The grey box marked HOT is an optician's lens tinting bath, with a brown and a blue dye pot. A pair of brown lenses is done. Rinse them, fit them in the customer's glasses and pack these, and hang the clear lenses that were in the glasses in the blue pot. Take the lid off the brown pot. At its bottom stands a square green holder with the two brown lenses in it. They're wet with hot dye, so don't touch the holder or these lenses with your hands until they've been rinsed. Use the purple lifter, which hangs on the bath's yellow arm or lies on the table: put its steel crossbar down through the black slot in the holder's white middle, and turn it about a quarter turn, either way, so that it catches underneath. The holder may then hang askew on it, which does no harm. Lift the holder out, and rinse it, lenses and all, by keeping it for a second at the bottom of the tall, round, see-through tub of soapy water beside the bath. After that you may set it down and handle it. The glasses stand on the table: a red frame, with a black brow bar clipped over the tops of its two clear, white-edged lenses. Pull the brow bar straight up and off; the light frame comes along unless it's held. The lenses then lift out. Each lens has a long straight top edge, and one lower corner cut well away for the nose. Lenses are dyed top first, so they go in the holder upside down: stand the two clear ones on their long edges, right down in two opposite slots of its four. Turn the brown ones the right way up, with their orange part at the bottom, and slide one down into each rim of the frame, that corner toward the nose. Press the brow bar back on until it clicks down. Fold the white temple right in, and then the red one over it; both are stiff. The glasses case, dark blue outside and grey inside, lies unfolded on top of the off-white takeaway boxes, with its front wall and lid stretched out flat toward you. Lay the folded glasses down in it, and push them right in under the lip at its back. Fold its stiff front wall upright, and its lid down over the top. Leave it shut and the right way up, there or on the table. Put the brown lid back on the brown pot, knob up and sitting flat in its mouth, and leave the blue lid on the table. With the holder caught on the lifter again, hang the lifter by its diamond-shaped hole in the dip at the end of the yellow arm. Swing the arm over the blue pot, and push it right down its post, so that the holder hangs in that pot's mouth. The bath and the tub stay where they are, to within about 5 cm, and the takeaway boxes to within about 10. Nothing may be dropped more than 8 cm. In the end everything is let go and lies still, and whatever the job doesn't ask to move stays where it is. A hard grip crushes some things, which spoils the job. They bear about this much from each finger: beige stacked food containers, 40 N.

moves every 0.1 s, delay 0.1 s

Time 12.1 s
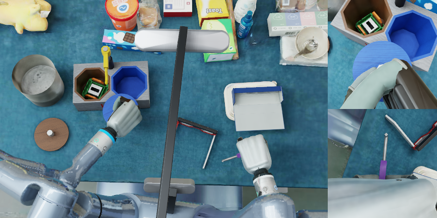C573 R564811316501598520454483587011e617741258 L461808344480590540589499546017e388744294

R480472513520482489493 L464511463502509502490
R480471513519482489493 L464521471503505502490
R480471513519482488493 L465527478503502501490
R485479510515486491493 L468532482
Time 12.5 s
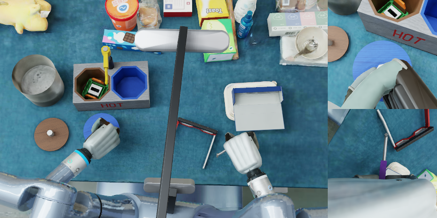C573 R556799321509588547430472566011e617742262 L445818331481589541592501540017e382738285

R490486506510490494493 L469534484
R496493503505495497493 L481526489
R499497502 L493517494
L502510499
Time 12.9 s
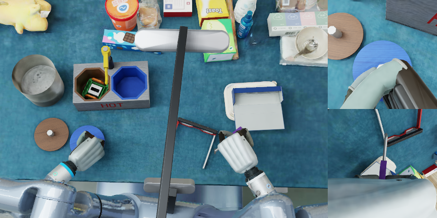C573 R553796323509583555423471557011e617740265 L435830327481589542592501539017e383745281

L503509500
L504503501
L503500500
L502500499500501499529
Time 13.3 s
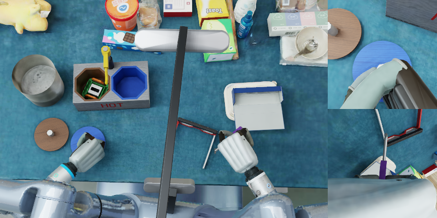C573 R553796323509583555423471557011e617740265 L435832327481588543592500539017e385748280

L502500499500501499529
L502500499500501500520
L503499500501501500506
L502499500
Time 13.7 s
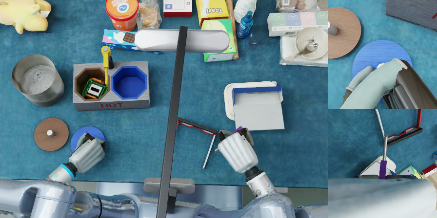C573 R553796323509583555423471557011e617740265 L435833326482588543592500539036e385748280

hold
hold
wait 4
L500486500
L500472500
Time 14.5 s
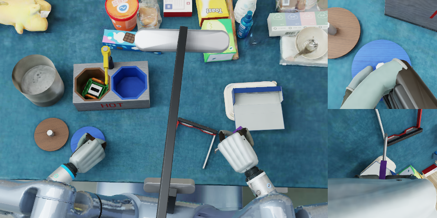C573 R553796323509583555423471557011e617740265 L436831326482588544592500539036e384745280

L500457504499500500500
L501449507498501500500
L504449517494503499500
L506453525489506498500
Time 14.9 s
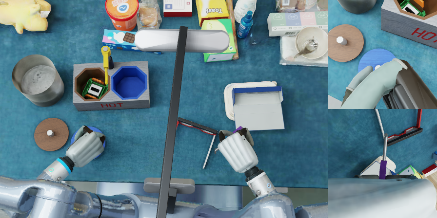C573 R553796323509583555423471557011e617740265 L438811329485590540593499537036e381726285

L509454532489507498500
L509454534490507498500
L511454534490507498500
L511453535491507499500
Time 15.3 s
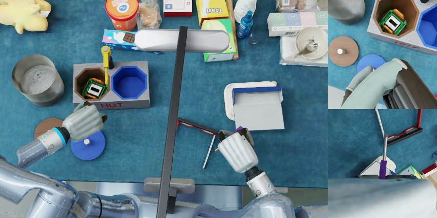C573 R553796323509583555423471557011e617740265 L443791343494598521596499529036e390697297

L514458539491508498500
L514463544492508499500
L517477550494508500500
L519488553494507500500
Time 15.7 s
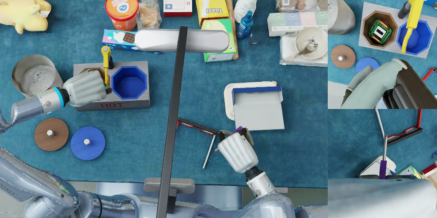C573 R553796323509583555423471557011e617740265 L448779359499600509598500521036e399687303

L521499552493506499500
L522502550493506499500
L514515528496504499500
L507525509
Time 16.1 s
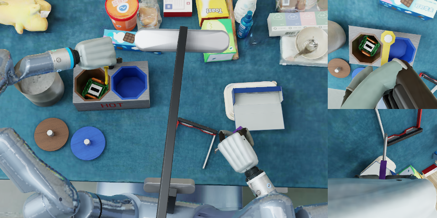C573 R553796323509583555423471557011e617740265 L455780378500600501599500515036e406692314

L507522499
L512511502499498500500
L516504503500488500500
L516501505500478500500
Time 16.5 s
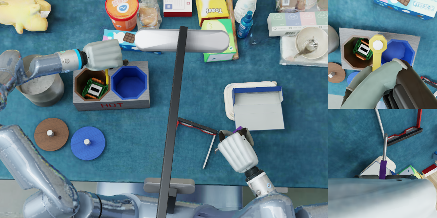C573 R553796323509583555423471557011e617740265 L460786378499600501598500520036e406696316

L514499507499474499500
L511499509498474499500
R491498504505497497493 L510499508497477498500
R483496509509493494493 L509500507497479497500
